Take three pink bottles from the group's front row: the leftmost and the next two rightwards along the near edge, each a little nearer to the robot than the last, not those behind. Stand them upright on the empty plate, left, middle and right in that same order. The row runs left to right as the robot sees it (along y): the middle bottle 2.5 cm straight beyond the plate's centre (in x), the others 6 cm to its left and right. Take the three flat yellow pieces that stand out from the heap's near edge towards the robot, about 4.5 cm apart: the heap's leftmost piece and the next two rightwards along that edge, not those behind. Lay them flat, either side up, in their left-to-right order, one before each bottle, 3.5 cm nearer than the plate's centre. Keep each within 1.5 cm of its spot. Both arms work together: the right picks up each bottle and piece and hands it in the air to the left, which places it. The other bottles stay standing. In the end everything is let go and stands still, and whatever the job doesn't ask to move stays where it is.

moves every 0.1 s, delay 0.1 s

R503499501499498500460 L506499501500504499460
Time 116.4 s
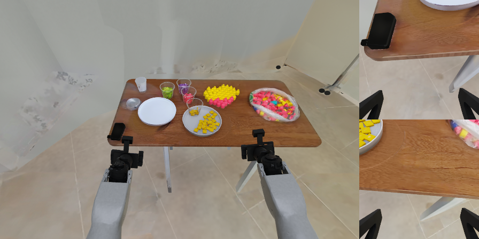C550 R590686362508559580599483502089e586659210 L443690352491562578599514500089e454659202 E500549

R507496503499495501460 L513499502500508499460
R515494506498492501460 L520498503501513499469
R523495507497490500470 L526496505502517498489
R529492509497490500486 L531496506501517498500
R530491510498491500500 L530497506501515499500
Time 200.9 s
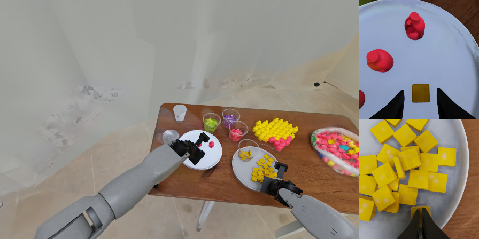C549 R600700328520586547592499462003e641625211 L525693367558573537558496419038e427634263 E500549

R482502498 L491475492505507483500
R482501500 L491476492505507484500
R483501501 L494476490504507484500
R483501501 L497474488504508483500
R483501499e469522488 L499474487505508483500
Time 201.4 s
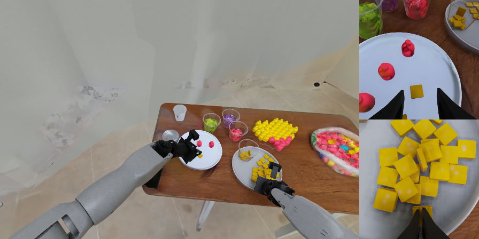C549 R594700329520586547592500462003e634631210 L523681363579551535546489412038e417632258 E500549

R484500498e453532478 L501476485505508483500
R480503497e446534477 L504477483505507483500
R477506496e449529483 L506477482504507483500
R478504499e458522491 L507477481504508483500
R482502502 L507477482505508483500
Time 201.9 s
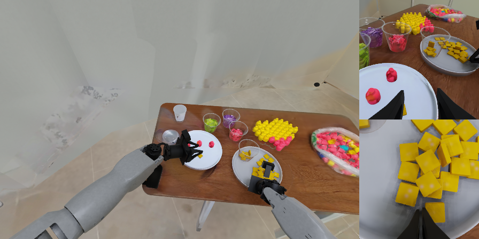C549 R586701329519587546593500463003e619640205 L524669356594522526530486405038e414633253 E500549

R490501503 L506477484505507483500
R496500504e482508500 L506478484504507483500
R499495504e481508498 L508477483505508483500
R497492503 L510477482505508483500
R498493500499500501530 L511477483505508482500e521513493
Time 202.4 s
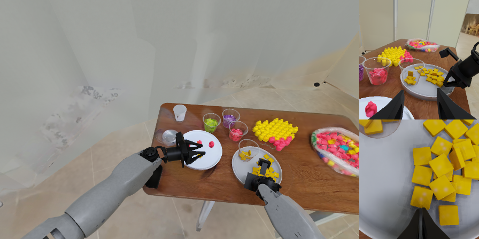C549 R584699331519587546593500463009e610645204 L526655348599489512511491401038e418636250 E500549

R504493501499500500530e490503497 L512477484504507482500e524513494
R505493501500500500518e490503497 L518483485503507483500
R501494500 L520488486503507486500
R501496499 L518491491503505489500
R500497500 L516493494503504489500
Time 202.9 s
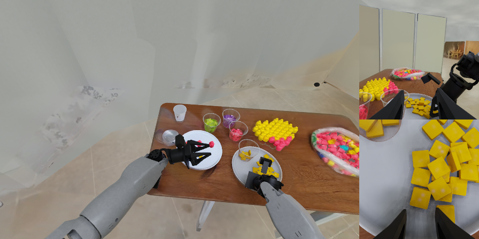C549 R586697332519587546593500462032e607646203 L532648343594467501500496400038e427640250 E500549

R501498500 L513497497503504490500
R501498500e491503498 L513498499502503491500
R501498500e489504498 L512495499502503492500
R499499499 L509495500502502494500
R498500499 L509497501501501497500
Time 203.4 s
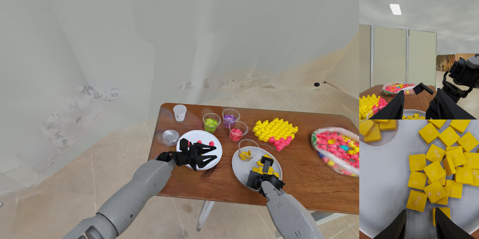C549 R586697332519587546592500462032e605647203 L537649341589455494493500400038e436642252 E500549

L509497500
L508497499
L505497499
Re493502499 L503497500
Re493502499 L502498500
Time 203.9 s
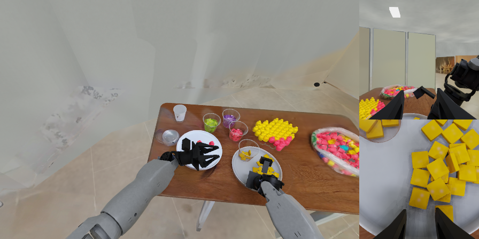C549 R586697332519587546593499463032e604647202 L538648341589454494493500400038e439642253 E500549

L502497500
L502498500
L502498500
hold
hold
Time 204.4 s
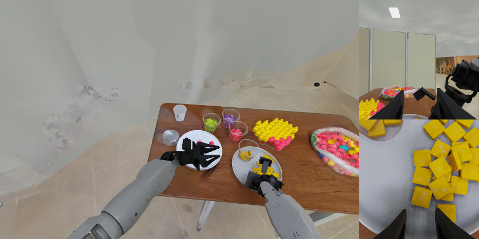C549 R585697332519587546593500462032e605647201 L539648341588454494493501400038e439642253 E500549

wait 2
R517488496500498499500
R534476492500496499500
R530485494
R516501497
R496512498
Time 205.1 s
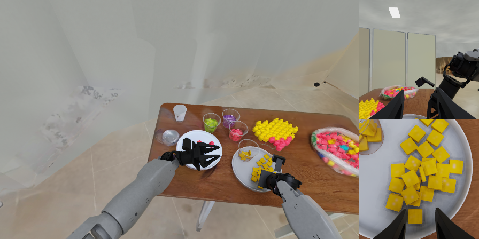C549 R597690331520586547594498465032e610644199 L539648341588454493493501400038e439642253 E500549

R492513498
R500507500
R501506500
R500507500e507497502
R501508500e507497502
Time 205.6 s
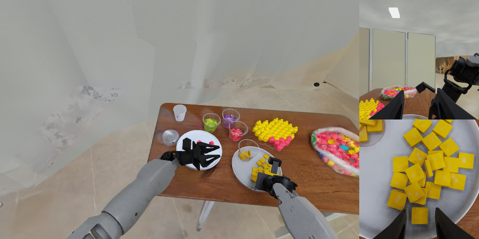C549 R594695330518586547594499466032e611644199 L539648341588454494493501400038e439642253 E500549

R502506500
R502502501
hold
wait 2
R500503502
R500506502
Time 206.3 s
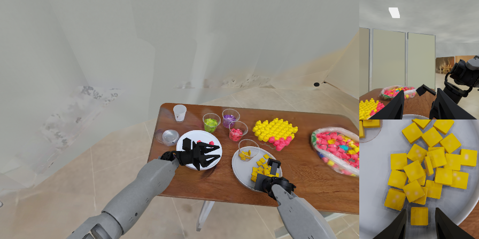C549 R594697330518587547594500466032e612643200 L539648341588454494493501400038e439642253 E500549

R501508502
R499509502
R500509501
R500509501
R500507500
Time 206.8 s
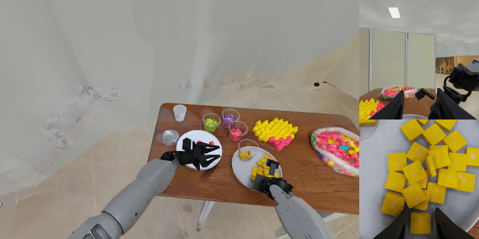C549 R594700331518587547594500466032e612644201 L539648341588454494493501400038e439642253 E500549

R500506500
R500502500
hold
R501501500500500500484
R501501500500500500484
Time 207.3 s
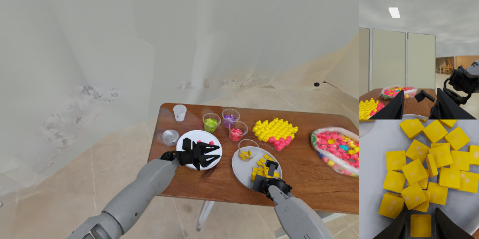C549 R594701331517587547594500466025e612644201 L539648341588454494493501400038e439642253 E500549

R501501499499501500491
hold
hold
hold
R500501500500500500506
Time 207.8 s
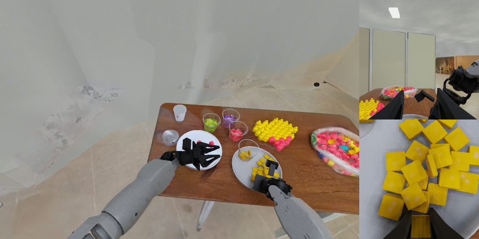C549 R594701331518587547594500465020e612644200 L539648341588454494493501400038e439642253 E500549

hold
R499498497
R498496495
R498489496
R497485495
R496475498502499506500
R496470498503498511500
R496468497504497516500
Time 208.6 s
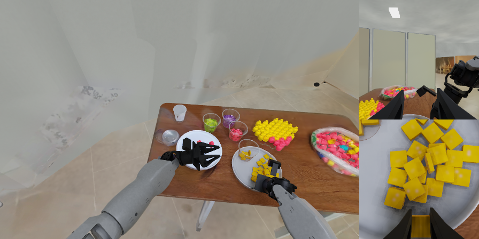C549 R593694330511587547594507466020e614642198 L539648341588454494493501400038e439642253 E500549

R495470496505497518500
R492472498505497518500e527484490
R487474499504497518500e531482494
R485474503505497517500
R483475506505497517500
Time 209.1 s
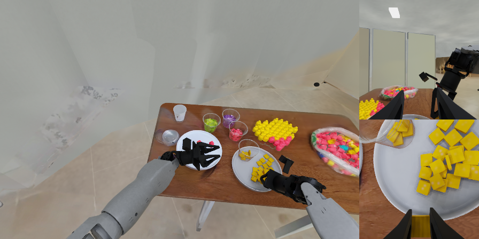C549 R588681330480582553587540471020e622637195 L539648341588454494493501400038e439642253 E500549

R477480507505498519500e517490502
R473483506505497520500e520488504
R477484507505497517500
R482484509505498516500
R477486509504498519500e505498506
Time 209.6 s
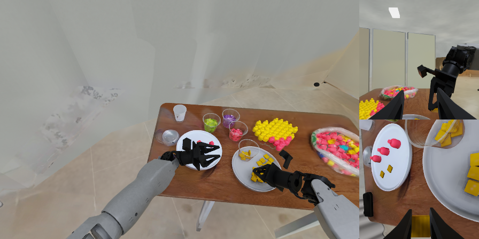C549 R577671333453567558570568479020e626635196 L539648341588454494493501400038e439642253 E500549

R474484509504498520500e507497508
R477485509505498518500
R480483511506498517500
R476483511505498519500e498503510
R475483510504497520500e500502512
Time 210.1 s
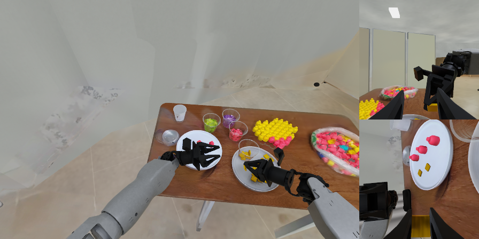C549 R561663337429538559539591488020e624637199 L539648341588454494493501400038e439642253 E500549

R477484509504497518500
R479484511505498518500
R476484510505498518500
R477487507503498515500e498502512
R482489505503498512500e506498512
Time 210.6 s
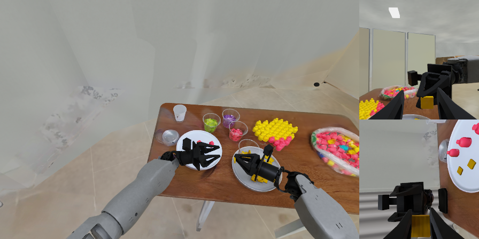C549 R549657341419511557510599494020e621639204 L539648341588454494493501400038e439642253 E500549

R491490505503499510500
R497490508503500509500
R493493504502499509500e503499509
R491493503502499508500e506497509
R494496502502499505500
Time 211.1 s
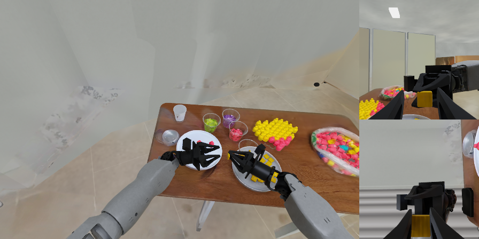C549 R545654342417497556495600497020e621640208 L539648341588454494493501400038e439642253 E500549

R499494504502500505500
R496493504502500506500e504498508
R493494502502499506500e506497509
R495496501501499503500
R501498501
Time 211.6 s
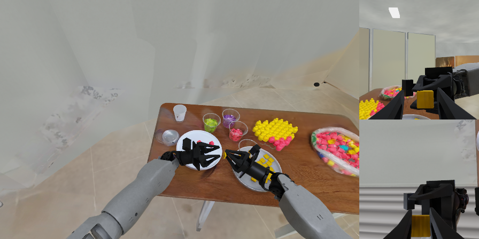C549 R543652343417490555487599499020e622639211 L539648341588454494493501400038e439642253 E500549

R502497501
R501497501
R501498500
R501498500
R501498500
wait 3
